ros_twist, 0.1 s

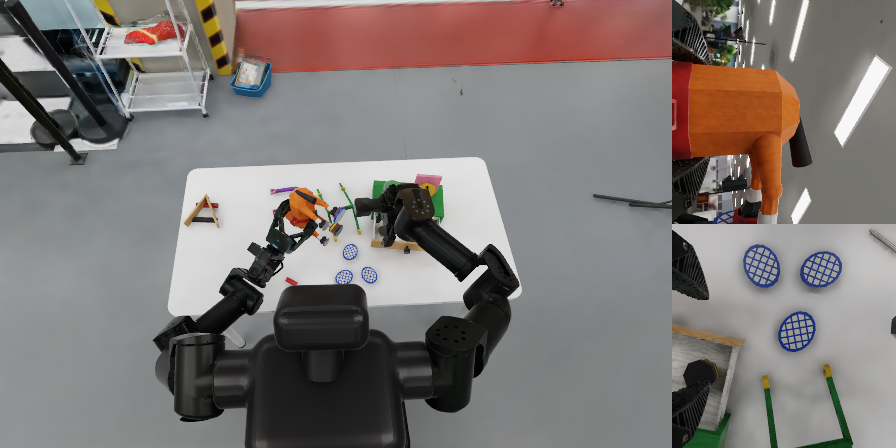R 489 -183 116, 2 16 -99, 99 12 3, 75. L 523 49 266, 71 -58 40, -63 -77 0, 72. Camera -96 -15 1280, 47 -2 -88, -3 -100 0

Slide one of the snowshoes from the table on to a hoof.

right_twist: {linear: {x: -0.058, y: 0.034, z: 0.021}, angular: {x: 0.19, y: 0.01, z: -0.33}}
right_gripper: {position: 0.075}
left_twist: {linear: {x: 0.000, y: 0.000, z: 0.000}, angular: {x: 0.00, y: 0.00, z: 0.00}}
left_gripper: {position: 0.031}
